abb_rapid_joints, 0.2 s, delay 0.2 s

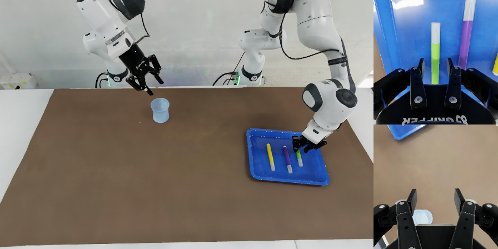R joints 22 -22 1 -128 30 130 -44, 471 -124 327, 24 51 -83, 82 -57 -11, 60. L joints -2 15 7 -118 -3 133 17, 581 505 37, 0 0 -100, -11 -99 0, 43. Camera 1050 -31 878, -59 2 -80, 3 100 1
T_ROB_R: MoveAbsJ [21.7,-21.8,1.2,-127.9,29.8,130.2,-44.1], vmax, fine, tool0;
T_ROB_R: g_MoveTo 60.2;
T_ROB_L: MoveAbsJ [-2.4,14.8,7.2,-117.9,-2.9,133.3,16.8], vmax, fine, tool0;
T_ROB_L: g_MoveTo 42.6;

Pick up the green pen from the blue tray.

T_ROB_R: g_MoveTo 59.7;
T_ROB_L: MoveAbsJ [-2.3,17.7,7.0,-117.3,-3.3,135.5,17.2], vmax, fine, tool0;
T_ROB_L: g_MoveTo 42.3;
